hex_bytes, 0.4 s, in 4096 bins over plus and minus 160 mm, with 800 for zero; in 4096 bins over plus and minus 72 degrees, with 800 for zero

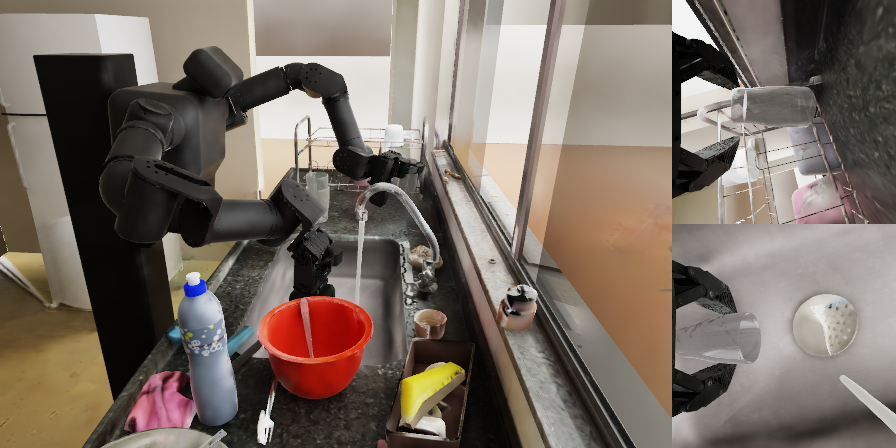R -49 637 810, -1 100 1, 94 1 -34, 63. L 253 385 1507, 49 9 87, -83 -27 49, 67. Camera 662, 0 38 92, 100 0 0

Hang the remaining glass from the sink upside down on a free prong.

A248055376937CE5C0A7B57197A4369178CC8480E2
